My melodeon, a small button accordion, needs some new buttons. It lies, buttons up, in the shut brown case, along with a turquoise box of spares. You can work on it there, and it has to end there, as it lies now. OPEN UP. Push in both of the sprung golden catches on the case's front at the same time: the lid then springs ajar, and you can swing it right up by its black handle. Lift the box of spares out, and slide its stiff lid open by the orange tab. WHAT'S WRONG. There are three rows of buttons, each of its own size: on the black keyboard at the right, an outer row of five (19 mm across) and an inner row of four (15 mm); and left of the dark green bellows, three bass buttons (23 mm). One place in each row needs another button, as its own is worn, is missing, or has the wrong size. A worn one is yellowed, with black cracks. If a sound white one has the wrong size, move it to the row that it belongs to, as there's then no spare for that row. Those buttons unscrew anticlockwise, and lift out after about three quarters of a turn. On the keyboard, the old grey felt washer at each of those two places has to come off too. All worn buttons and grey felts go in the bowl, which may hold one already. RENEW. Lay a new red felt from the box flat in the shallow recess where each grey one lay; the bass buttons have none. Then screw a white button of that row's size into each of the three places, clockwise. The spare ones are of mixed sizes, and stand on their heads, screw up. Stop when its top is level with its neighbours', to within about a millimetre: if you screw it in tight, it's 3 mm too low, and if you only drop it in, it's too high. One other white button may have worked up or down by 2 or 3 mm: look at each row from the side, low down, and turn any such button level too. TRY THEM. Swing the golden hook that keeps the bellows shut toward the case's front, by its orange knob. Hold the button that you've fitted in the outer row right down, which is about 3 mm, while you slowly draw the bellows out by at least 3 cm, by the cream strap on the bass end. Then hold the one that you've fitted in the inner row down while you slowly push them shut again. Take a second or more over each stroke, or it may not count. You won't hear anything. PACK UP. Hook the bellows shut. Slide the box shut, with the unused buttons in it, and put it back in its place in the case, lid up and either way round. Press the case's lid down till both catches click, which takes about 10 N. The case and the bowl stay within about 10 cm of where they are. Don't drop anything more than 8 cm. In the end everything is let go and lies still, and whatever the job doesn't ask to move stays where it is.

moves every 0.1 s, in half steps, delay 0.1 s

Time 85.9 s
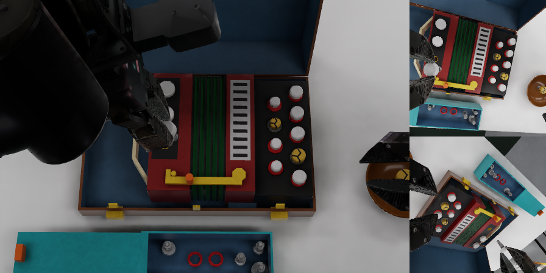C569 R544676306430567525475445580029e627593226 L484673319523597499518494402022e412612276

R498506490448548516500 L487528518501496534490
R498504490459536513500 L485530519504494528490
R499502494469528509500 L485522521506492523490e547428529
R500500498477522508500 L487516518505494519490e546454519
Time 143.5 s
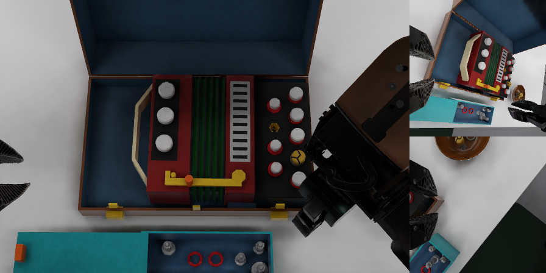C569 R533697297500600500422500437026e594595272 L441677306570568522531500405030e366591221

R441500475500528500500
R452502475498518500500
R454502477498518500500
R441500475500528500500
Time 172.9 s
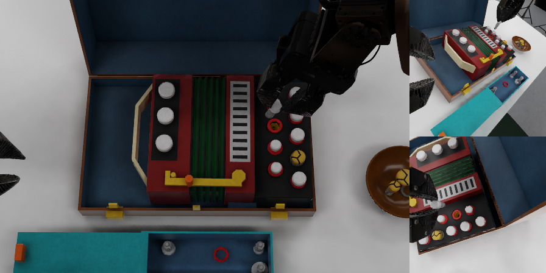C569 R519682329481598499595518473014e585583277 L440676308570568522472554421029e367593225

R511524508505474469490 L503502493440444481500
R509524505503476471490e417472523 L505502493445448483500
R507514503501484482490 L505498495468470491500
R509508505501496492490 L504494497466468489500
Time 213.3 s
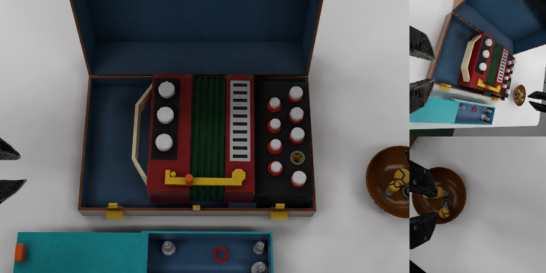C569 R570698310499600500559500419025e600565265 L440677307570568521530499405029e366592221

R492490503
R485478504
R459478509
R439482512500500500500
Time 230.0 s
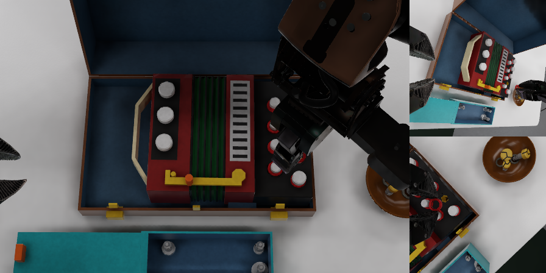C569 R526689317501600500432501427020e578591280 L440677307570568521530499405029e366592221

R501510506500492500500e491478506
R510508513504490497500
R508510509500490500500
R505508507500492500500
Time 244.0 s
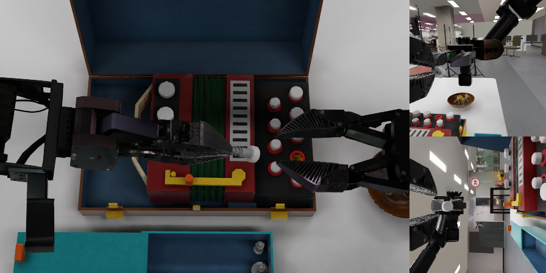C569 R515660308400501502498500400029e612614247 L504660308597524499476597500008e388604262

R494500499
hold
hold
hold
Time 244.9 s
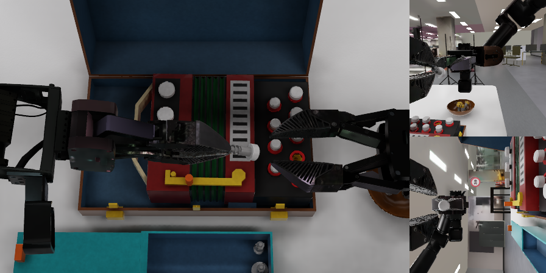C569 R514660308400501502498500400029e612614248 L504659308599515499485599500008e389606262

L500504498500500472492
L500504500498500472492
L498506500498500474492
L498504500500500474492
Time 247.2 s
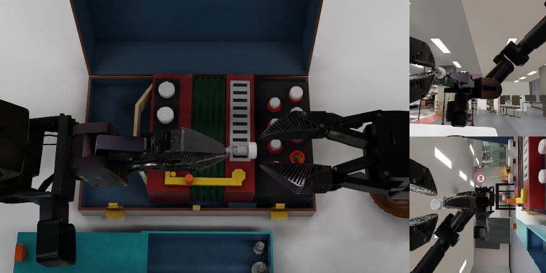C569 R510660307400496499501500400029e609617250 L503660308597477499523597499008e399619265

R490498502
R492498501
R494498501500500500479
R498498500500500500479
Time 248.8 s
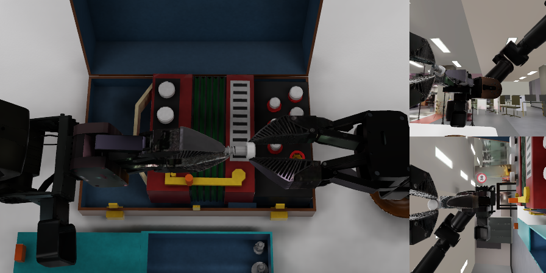C569 R508659307400495499501499400018e608618250 L503660308597478499522597499018e399619265

hold
hold
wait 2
L484502503
L470506503
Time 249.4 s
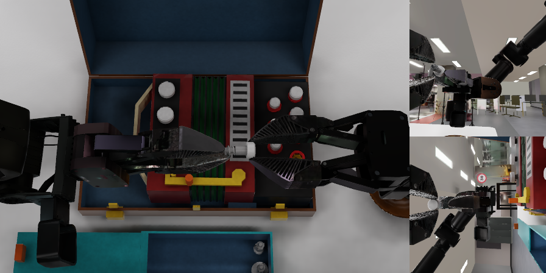C569 R508659307400495499501499400018e608618250 L503660308597477499523597499022e399619265

L462512502
L462512502
R507504505512500488490 L450512502494498513507
R514508510523500476490 L439512500486498529507
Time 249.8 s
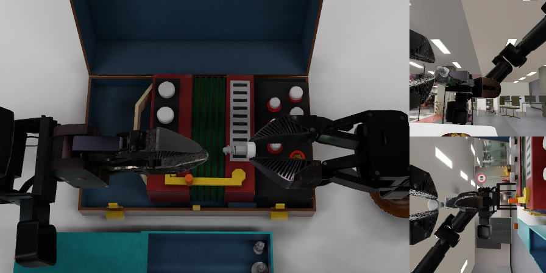C569 R508660307400497498501501400018e608617250 L496662308598479499521598498023e396618263

R521504515526498474490 L431506501483496533506
R518506511526496472490 L433504499483496533500
R516508512526496472490 L431508497483494533500
R516506512524496472490 L429508499483492531500
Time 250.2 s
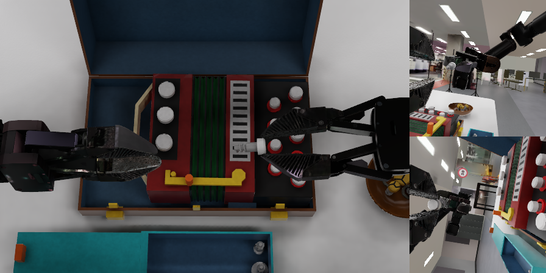C569 R512662310402518498505519402018e612610250 L482665308600503503497599485029e386609258

R514508510524494472490 L431510499483492531500
R514506510524492474490 L431510499483490533500
R514508510524490474490 L431510499485488533500
R516510510524490472490 L431512497485486531500
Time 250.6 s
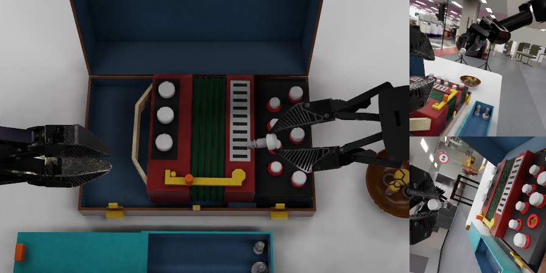C569 R515665312407538498516534407018e614603250 L468668308596528508475593472029e378601250

R513510508524488472490 L431514497485484531500e467482445
R511508508522486472490 L431516499487484530500
R511510508520486473490 L439514500488484526500
R511512506520484473490 L447514498490484524500
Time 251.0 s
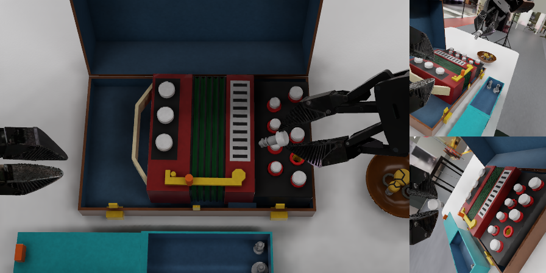C569 R519669315419559499534545417018e615598252 L452672307584552515458580456029e371596238

R509514505520482471490 L465508497494488515500
R509514505520482471490e494490511 L481502497497494509500
R507512505518480473490e492490513 L488506498497496507500
R505512505516480473490 L486506500497494507500
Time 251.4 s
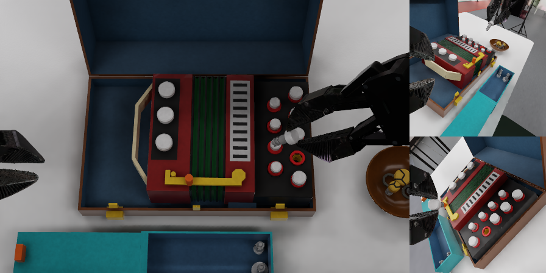C569 R522672316432574499551546428018e614595254 L447673307578560518454575451029e369595233

R507514505516480471490 L482510499497492509500
R507516503514480471490 L480510499497492509500
R506518501514478471490 L482510499497494509500
R506518501512476472490 L484508501497494509500
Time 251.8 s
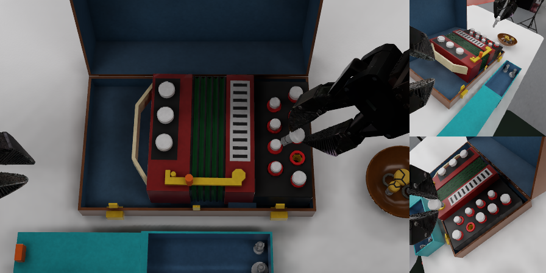C569 R524676318451587500572540444018e610591259 L442676307573565521452570447029e368594229

R506520501510476472490e467468536 L488506500497496507500
R507520503510476472490e458446543 L490504500499496504500
R511520504509474468490 L494502501468466493500
R513520504509474468490 L498502498436438482500
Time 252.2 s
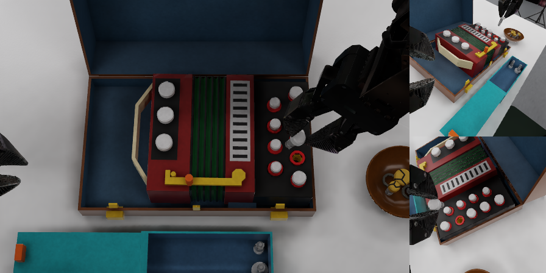C569 R525680318467595499586529458018e603585266 L440676307570568522455566440029e368593227

R511522502507474468490e426430546 L500508490426432477500
R515520504505474469490 L502506489426432477500
R512520502503474469490 L503504491426430477500
R509522503503476469490 L503500495430432479500
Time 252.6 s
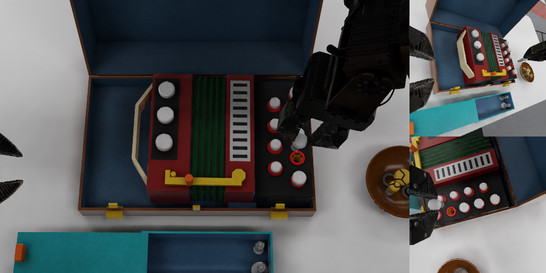C569 R526684319488599500596511476018e589573274 L440677307570568522506525403029e367593222

R506514501501486480490e434468521 L504496497460462488500
R506510499501496492490e459474511 L502496500491492497500
R511510502
R506514499
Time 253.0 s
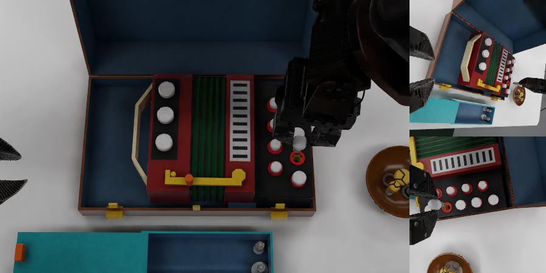C569 R527687319499600501599501484018e577567278 L441677307570568521529500404029e366592221

R501516496e471486507
R502516498e464482506
R511510502
R508512501
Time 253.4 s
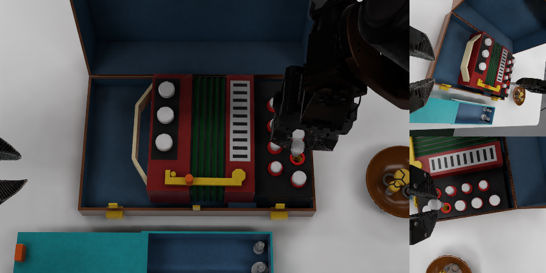C569 R527689319499600500599501484018e574566279 L440677307570568522529500404029e366592221

R504508499
R502504498e486494502
R502502500e486492502
R504500501
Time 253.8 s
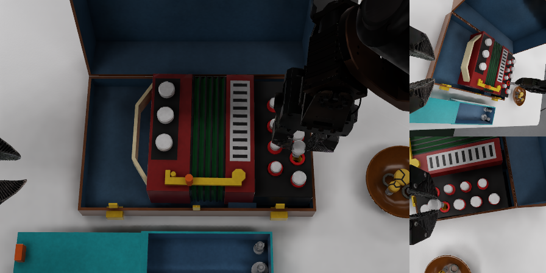C569 R527690319499600501599501484018e572566279 L440677307570568522529500404029e366592221

R504502499
hold
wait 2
R504506497
R505516495
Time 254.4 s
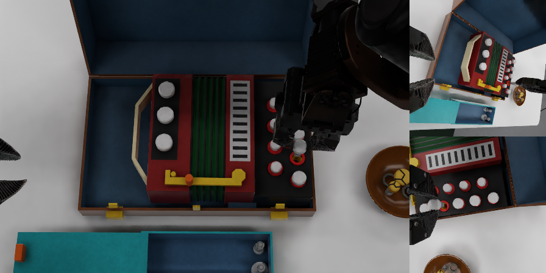C569 R527691319500600501599500484018e572565279 L440677307570568522529500404029e366592221

R504522497
R502524498e477504506
R500518502e473498506
R505510505
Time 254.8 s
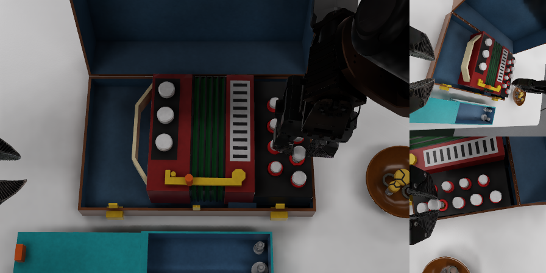C569 R527695318499600500599501484018e570566280 L440677307570568522529500404029e366592221

R503506504
R496504503
R498502500
R498502498
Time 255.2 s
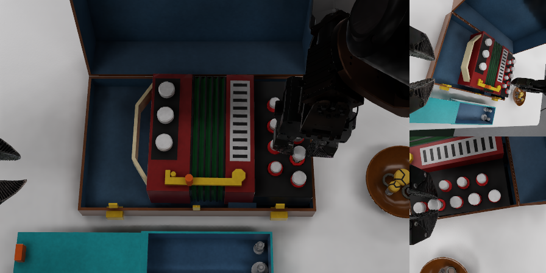C569 R528696319500600500599500484018e568566281 L440677307570568522529500404029e366592221

R499502496e488492500
R501502496e488492500
R504502497
R504504497
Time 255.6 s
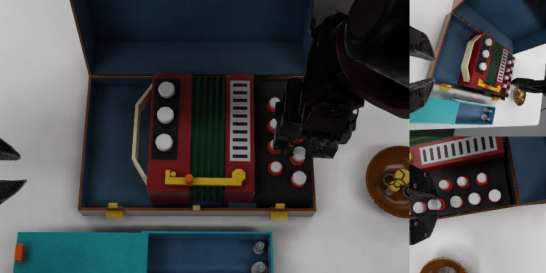C569 R528696318500600501599501484018e567566281 L440677307570568522529500404029e366592221

R504504501
R505506503
R503506504
R501504504
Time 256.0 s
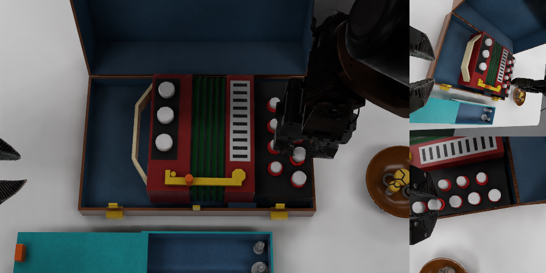C569 R528697319499600500599501484018e567566281 L440677307570568522529500404029e366592221

R498502502
R498504502
R498506500
R500506498
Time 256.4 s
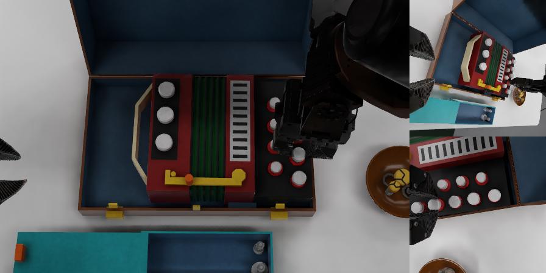C569 R528697319500600500599500484018e566567281 L440677307570568522529500404029e366592221

hold
hold
R502502500
hold
hold
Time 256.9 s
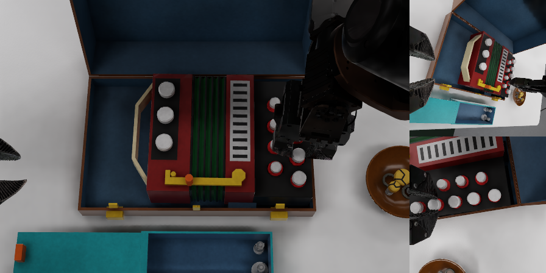C569 R528698319500600500599500484018e567567281 L440677307570568522529500404029e366592221

hold
hold
hold
R500500500
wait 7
R500500500500534500490
R500500500500568500490
R500500500500574500490
R500498500500570500490
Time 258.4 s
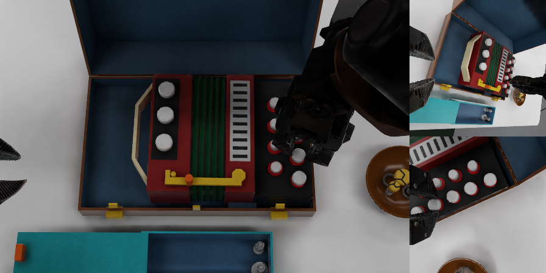C569 R528698319500600500589500454018e568567281 L440677307570568522529500404029e366592221

R500498500502568500490e530518497
R500500500502566500490e528524500
R498500498500570500490
R496500499500570500490
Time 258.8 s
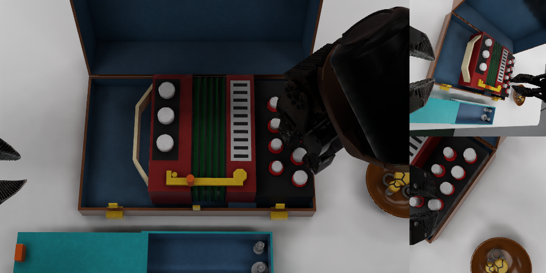C569 R528698319500600501554501416018e572570280 L440677307570568522529500404029e366592221

R498500498500574500490
R498500498500578502490
R498502498498578502490e509550505
R496502499498576500490e509558505
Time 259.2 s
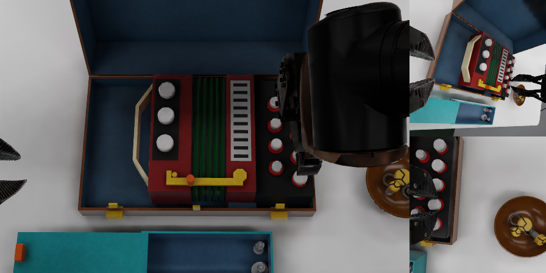C569 R528698319500600501494501400018e572576281 L440677307570568522529500404029e366592221

R496502499498568500490
R498502498498562502490
R498502500498554502490
R498502498498550500490
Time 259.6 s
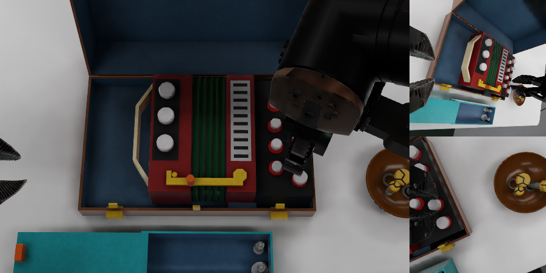C569 R528698319501600501454501411018e573585282 L440677307570568522529500404029e366592221

R498502498500546500490
R498502498498544502490
R498502498498546502490
R498502498498550502490
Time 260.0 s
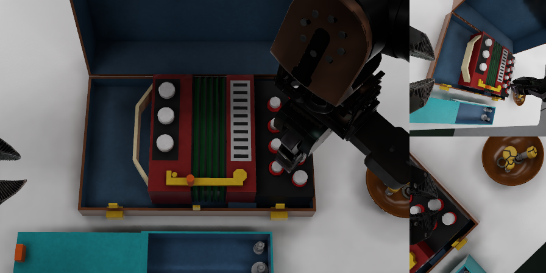C569 R528698319501600500427501431018e575589281 L440677307570568522529500404029e366592221

R498502498500556502490
R500502500500560500490
R500502500500564500490
R500502500500568500490e545530479
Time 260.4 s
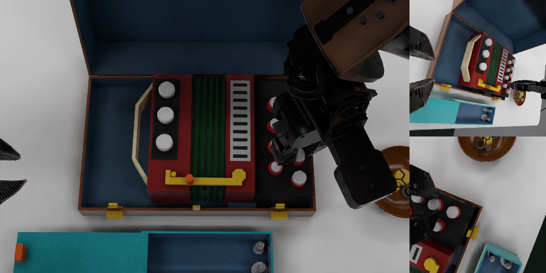C569 R528698319501600500404501473018e581593278 L440677307570568522529500404029e366592221

R500502500500566500490e547534474
R500502498500564502490
R500500498500560502490
R500498500500558500490
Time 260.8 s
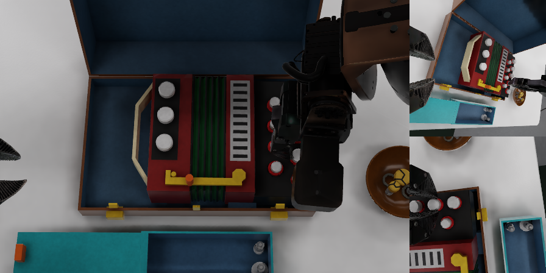C569 R528698319500600499402500521018e589598274 L440677307570568522529500404029e366592221

R500498500500556500490
R500498500500554500490
R500498500500554500490
R500498500502556500490e508528487
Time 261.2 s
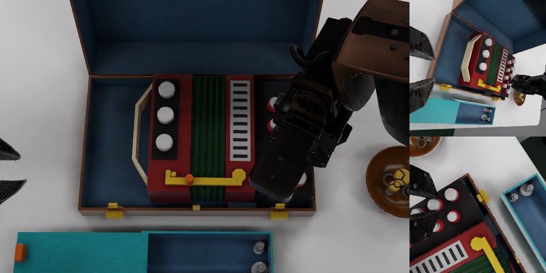C569 R528698319500600499419501558018e592602272 L440677307570568522529500404029e366592221

R500498500502556500490e504530489
R500500500500556502490
R500498500500556500490
R500500500500556500490
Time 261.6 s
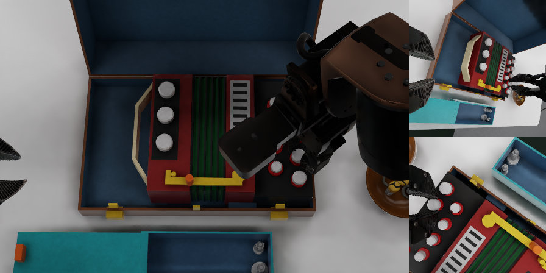C569 R528698319500600499444500583018e592606271 L440677307570568522529500404029e366592221

R500500500500558500490
R500500500500560500490
R502500500500562500490
R502500500500562500490
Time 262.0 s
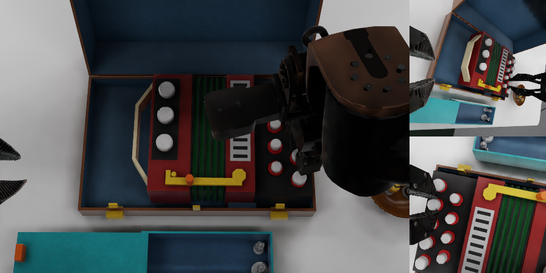C569 R528698319500600500490500599018e586612271 L440677307570568522529500404029e366592221

R500502498500564500490
R500502498500564500490
R502502498498542500490
R502502498498522500490
